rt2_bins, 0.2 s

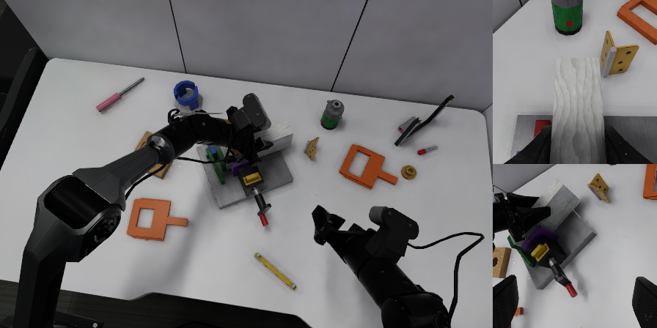R 284 -178 220, 67 35 -65, -10 -83 -55, 81. L 493 -21 87, 37 -59 -72, -85 -53 0, 35. Camera 101 -46 870, 38 6 -92, 16 -99 0

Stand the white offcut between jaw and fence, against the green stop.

0 128 128 128 128 128 128 48 126 130 127 128 128 128 255
